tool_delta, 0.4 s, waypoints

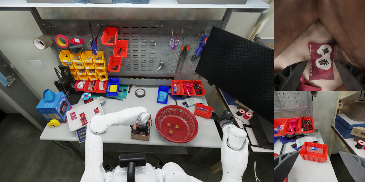R 589 860 558, 23 47 85, 97 0 -26, 77. L 17 1105 514, 1 100 1, -75 1 -66, 53. Camera 1120, -1 74 67, 100 2 0

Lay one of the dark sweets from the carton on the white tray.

R500500500500500500500 L500500500500500500460
